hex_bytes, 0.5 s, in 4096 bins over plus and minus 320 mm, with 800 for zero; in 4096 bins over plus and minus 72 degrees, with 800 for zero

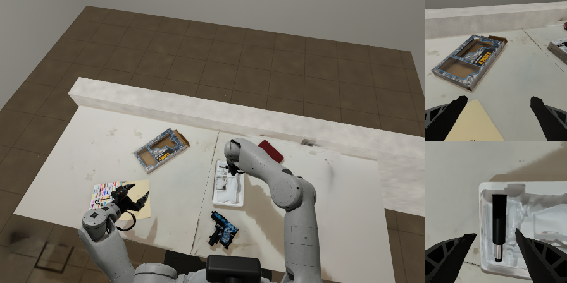R 112 1102 463, 0 99 17, -9 17 -98, 56. L -326 1021 307, 38 59 71, 89 -2 -46, 82. Camera 1173, 1 88 48, 100 -1 0

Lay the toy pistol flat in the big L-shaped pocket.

8028007FB80880380A463800800800800800800000
